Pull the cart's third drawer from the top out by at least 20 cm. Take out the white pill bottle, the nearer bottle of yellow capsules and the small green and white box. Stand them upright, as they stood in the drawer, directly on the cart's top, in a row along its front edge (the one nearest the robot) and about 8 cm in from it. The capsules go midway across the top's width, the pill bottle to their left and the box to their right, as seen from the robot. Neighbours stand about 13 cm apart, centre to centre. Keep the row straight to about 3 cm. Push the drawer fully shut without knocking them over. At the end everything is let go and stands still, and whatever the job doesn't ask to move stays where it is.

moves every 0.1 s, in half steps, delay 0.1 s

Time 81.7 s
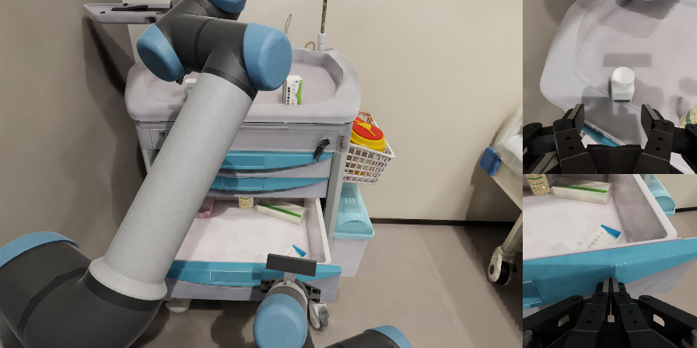C534 R518656370516565575598500479001 L460560438465568564588500548058

R500496536
R501496534
R501496534
R501496534
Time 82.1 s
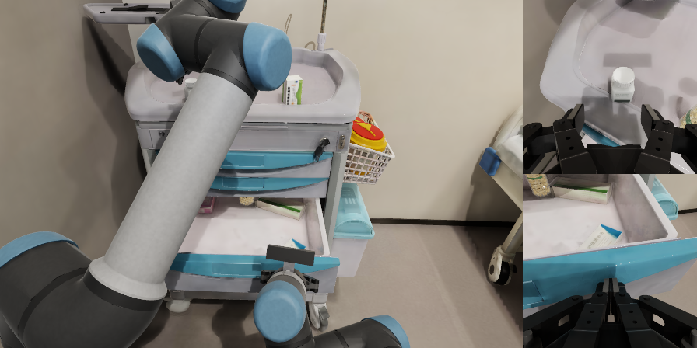C534 R518656376516565574598500479001 L460560438465568564588500548058

R500496536
R501496534
R501496534
R501496534
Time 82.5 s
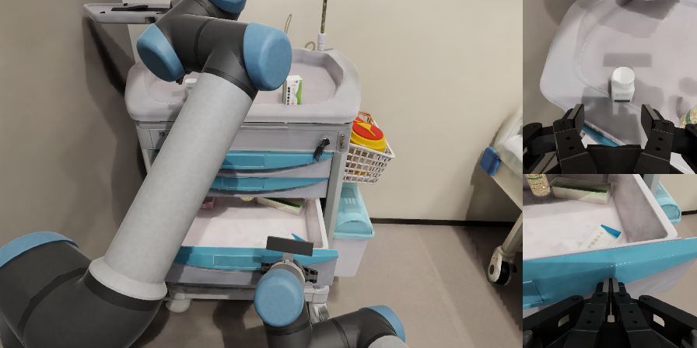C534 R518656382516565574598500479001 L460560438465568564588500548058

R501496534
R502496537
R502496537
R502496537
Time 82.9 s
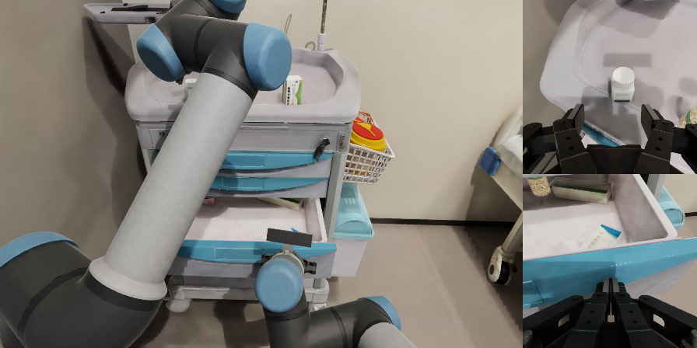C534 R518656388516565574598500479001 L460560438465568564588500548058

R501496534
R501496534
R501496534
R501496534
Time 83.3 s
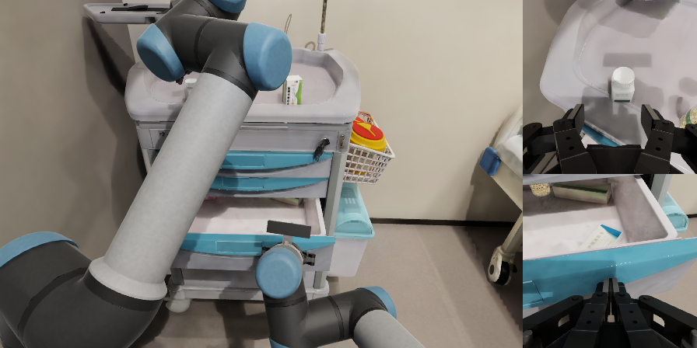C534 R519656393516565574598500479001 L460560438465568564588500548058

R501496534
R501496534
R500496536
R500496536
